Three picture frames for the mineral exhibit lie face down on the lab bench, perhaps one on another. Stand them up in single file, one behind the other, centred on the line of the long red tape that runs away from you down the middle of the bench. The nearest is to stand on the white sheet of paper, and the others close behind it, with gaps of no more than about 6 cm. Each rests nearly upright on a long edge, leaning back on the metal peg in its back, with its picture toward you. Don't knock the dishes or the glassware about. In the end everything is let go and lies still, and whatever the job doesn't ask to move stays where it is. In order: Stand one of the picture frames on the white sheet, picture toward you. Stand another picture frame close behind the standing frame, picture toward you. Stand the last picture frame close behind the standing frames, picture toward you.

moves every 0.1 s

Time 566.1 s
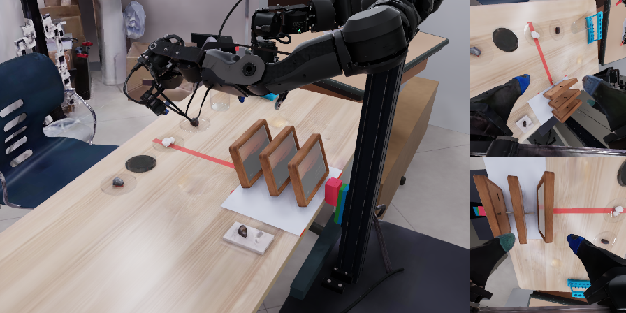C534 R520653536494596474413508549094e574601567 L471642525512577562568448552094e513600467

R506495503498499501500
R505495503
R505496506498500502500
R504496502
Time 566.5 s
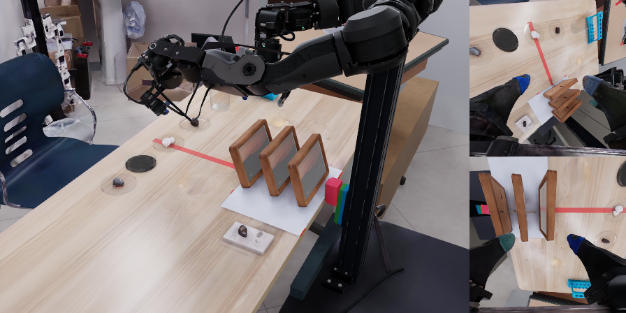C534 R521652537493596472413508549094e576600569 L471642525512577562568448552094e513600467

R501497501
hold
hold
hold
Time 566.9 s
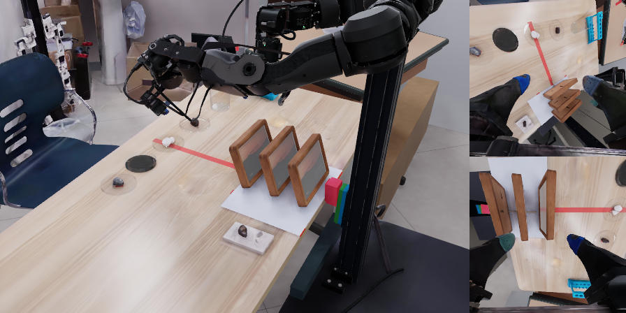C534 R521652537492596472413507549094e577600570 L471642525512577562568448552094e513600467

hold
hold
hold
hold
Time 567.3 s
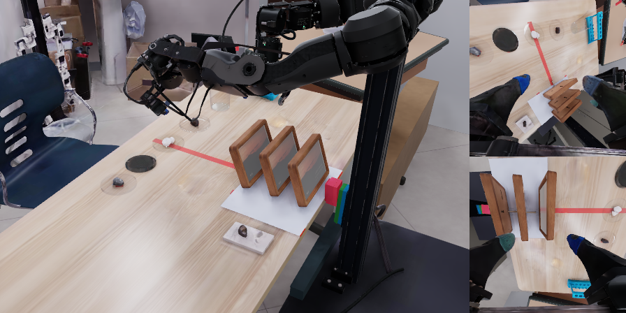C534 R521651537492596472413507548094e577600570 L471642525512577562568448552094e513600467

hold
hold
hold
hold
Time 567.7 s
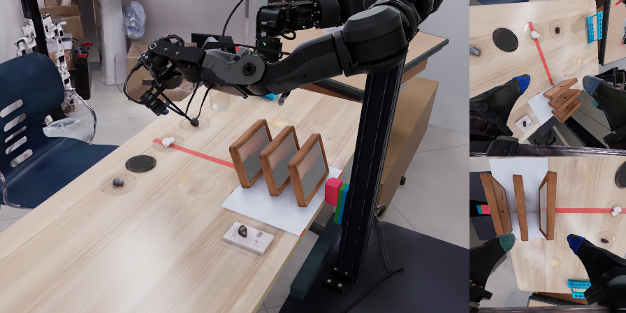C534 R521651537492596471413507548094e577600570 L471642525512577562568448552094e513600467

done
